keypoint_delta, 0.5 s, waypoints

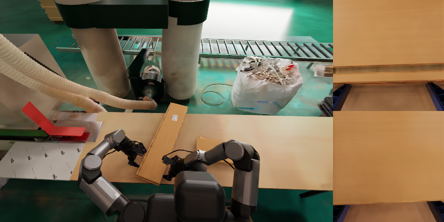R -9 1032 360, -56 80 22, 37 0 93, 101. L -184 1025 425, 51 84 -18, -35 1 -94, 102. Camera 1046, -1 76 65, 100 1 0

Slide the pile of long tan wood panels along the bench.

R479496487495499498502500505 L489501490500497493504499502
